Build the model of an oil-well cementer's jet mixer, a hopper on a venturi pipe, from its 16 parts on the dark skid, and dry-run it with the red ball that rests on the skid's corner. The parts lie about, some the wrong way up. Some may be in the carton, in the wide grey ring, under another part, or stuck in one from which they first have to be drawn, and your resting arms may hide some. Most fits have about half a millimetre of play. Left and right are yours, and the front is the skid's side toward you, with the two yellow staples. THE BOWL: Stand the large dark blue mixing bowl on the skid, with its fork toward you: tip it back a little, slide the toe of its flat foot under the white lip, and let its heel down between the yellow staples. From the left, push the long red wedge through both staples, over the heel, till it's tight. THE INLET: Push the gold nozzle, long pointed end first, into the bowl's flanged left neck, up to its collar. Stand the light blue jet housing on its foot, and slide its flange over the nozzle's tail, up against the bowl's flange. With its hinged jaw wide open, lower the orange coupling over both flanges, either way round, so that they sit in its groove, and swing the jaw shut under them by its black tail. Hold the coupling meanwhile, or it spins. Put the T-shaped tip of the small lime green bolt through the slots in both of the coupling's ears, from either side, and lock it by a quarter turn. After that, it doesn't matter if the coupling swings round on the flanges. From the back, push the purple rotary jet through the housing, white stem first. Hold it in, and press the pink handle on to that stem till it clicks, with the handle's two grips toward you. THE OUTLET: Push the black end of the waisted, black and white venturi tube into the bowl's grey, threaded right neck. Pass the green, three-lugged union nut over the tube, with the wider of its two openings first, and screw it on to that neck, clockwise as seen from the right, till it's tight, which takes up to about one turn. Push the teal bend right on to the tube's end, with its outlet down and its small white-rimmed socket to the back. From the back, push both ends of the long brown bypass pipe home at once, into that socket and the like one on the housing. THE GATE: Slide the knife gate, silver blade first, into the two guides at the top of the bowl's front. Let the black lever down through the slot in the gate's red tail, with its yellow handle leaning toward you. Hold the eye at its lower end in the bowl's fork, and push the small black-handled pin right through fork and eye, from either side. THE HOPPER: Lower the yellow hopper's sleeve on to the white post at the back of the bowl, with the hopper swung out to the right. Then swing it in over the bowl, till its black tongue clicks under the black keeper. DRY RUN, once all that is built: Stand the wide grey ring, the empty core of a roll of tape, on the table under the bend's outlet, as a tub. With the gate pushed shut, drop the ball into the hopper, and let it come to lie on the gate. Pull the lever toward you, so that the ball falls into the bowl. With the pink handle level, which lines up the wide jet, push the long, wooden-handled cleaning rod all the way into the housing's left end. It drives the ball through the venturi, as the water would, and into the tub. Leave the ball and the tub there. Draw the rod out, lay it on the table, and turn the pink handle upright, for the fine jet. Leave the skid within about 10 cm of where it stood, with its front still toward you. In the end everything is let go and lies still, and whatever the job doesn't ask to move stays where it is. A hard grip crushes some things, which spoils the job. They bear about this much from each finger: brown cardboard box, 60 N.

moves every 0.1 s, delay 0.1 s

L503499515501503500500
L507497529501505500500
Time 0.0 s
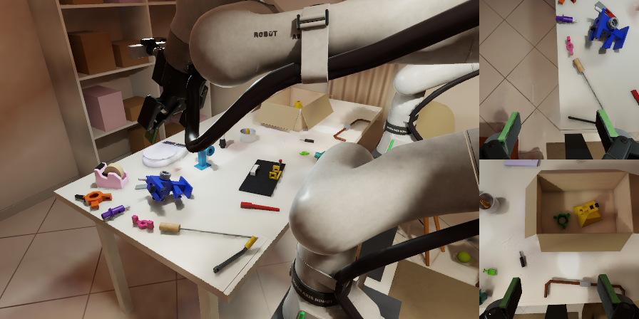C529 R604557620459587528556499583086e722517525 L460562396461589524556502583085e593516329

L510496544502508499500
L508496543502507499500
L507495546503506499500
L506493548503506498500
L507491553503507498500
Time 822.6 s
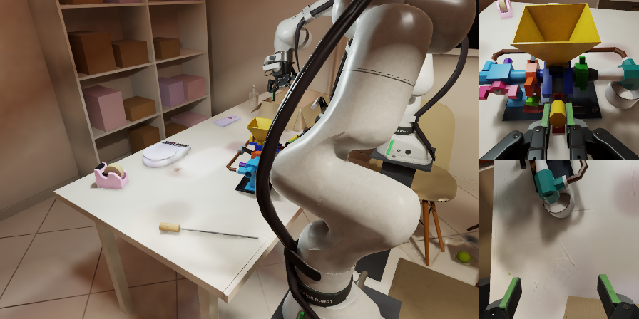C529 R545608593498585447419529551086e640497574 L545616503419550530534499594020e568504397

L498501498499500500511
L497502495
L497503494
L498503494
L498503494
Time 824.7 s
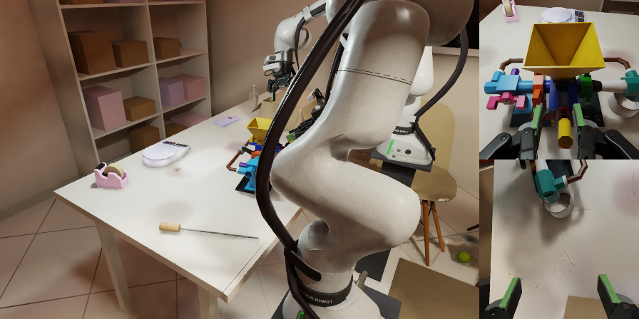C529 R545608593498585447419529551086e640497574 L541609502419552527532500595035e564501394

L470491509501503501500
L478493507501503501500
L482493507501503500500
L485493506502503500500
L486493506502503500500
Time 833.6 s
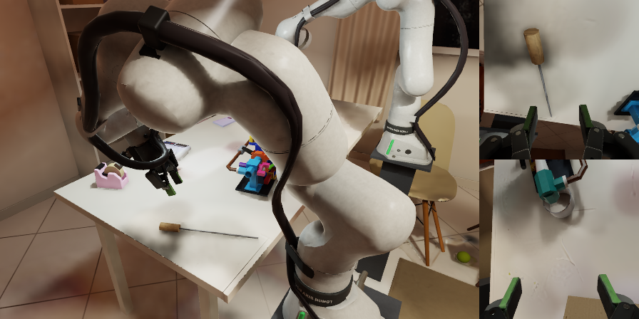C529 R545608593498585447419529551086e640497574 L451624437541591496516497599049e485512349

L473531494497498491500
L473529495497499492500
L474525495497499494500
L474523495497500496500
L474520495497500498500
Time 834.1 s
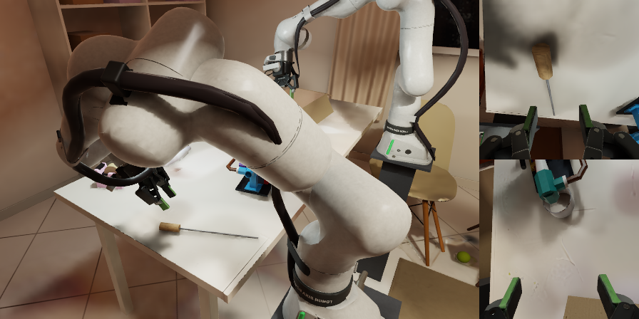C529 R545608593498585447419529551086e640497574 L446634434554584495513497599049e474524351

L476518495497500499500
L477515494497500500500
L479514494497501500500
L479513494496501501500
L479513494496501501500
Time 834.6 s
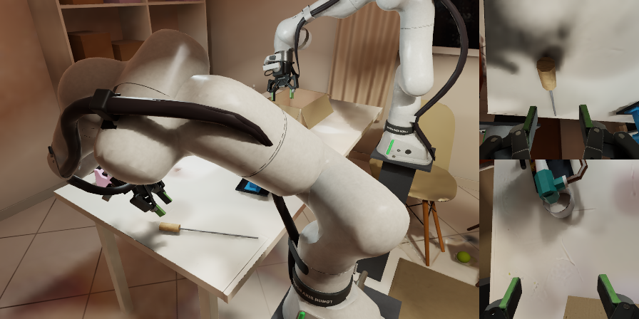C529 R545608593498585447419529551086e640497574 L443639433560580495513497599049e470531352

L479514494496501501500
L481511495497501502500
L482509495498501503500
L484507495498501504500
L484506494497501505500
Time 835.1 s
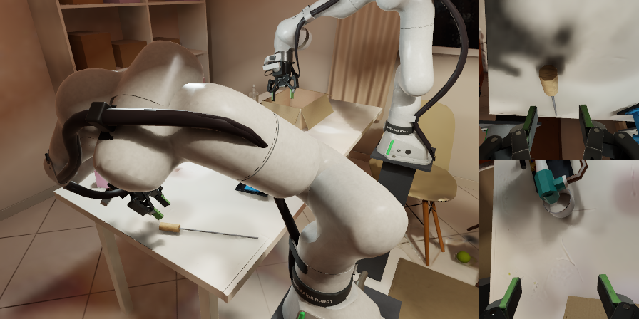C529 R545608593498585447419529551086e640497574 L442641433563578494513498599049e468534354

L485505494497501505500
L485505494497501505500
L487504496498500504500
L492502498498500502500
L496501499
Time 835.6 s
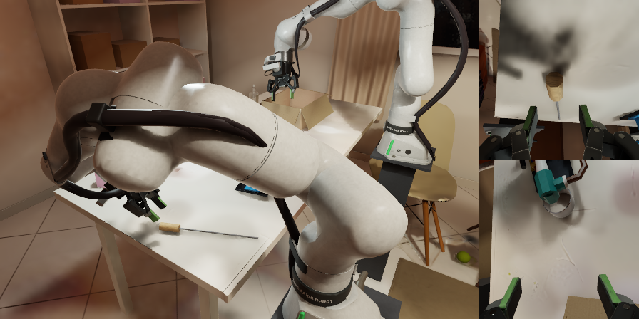C529 R545608593498585447419529551086e640497574 L439642431560580492514500599049e467535354

hold
hold
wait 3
L510508498500498502500
L517515496501498504500
L518516495501498505500
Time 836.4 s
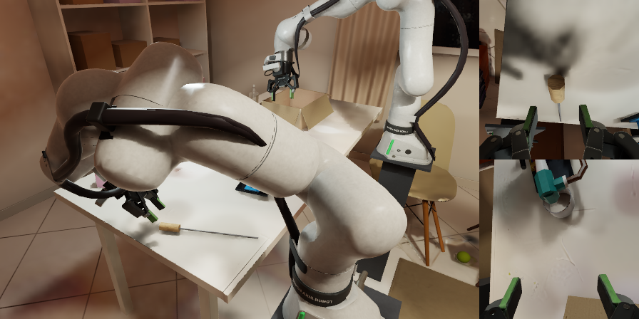C529 R545608593498585447419529551086e640497574 L438643431559580491514501599049e467535355

L520518494501498504500
L518516494501498504500
L516514495501499503500
L514512495501499503500
L511509496501499503500
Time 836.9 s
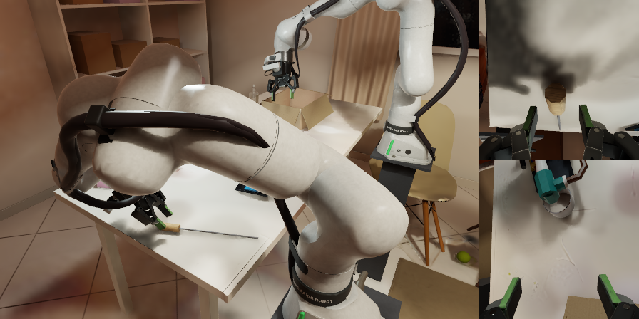C529 R545608593498585447419529551086e640497574 L444649430558581492513501599049e467535352

L509508496501498503500
L509508497500498503500
L509509496
L509509497
L509509497
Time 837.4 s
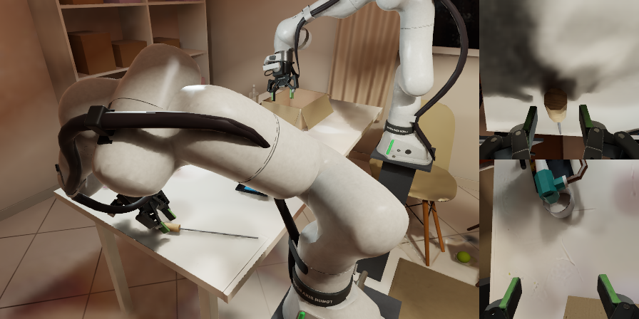C529 R545608593498585447419529551086e640497574 L446652430557582492513501599049e467535352

L507506498
L506504498
L504503499
L504502499
L504502499
L504502499
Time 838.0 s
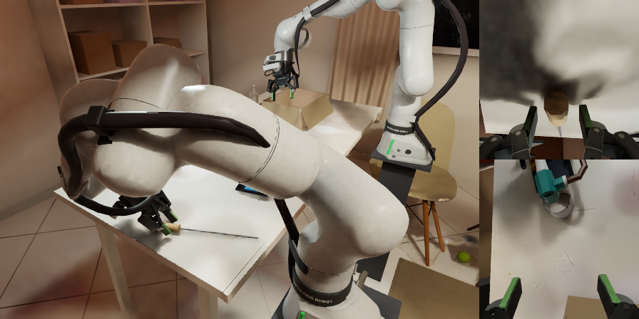C529 R545608593498585447419529551086e640497574 L447654430557582491513501599049e467535352

L504501498
L502499497
L501497497
L500496498
L500496499
